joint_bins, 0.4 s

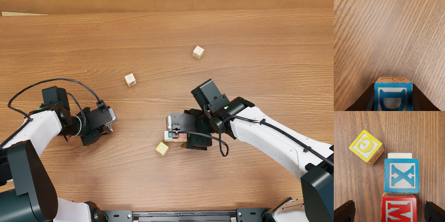R joints 33 97 56 -34 -26 -54, 247 -8 61, -3 50 -87, 100 1 -3, 64. L joints 16 98 47 -35 29 81, 287 245 21, 21 -46 -87, -91 -41 0, 29. Camera 68 36 788, 33 1 -94, -2 -100 -2

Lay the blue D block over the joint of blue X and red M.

74 91 118 86 87 75 168 116 100 150 90 128 126 48
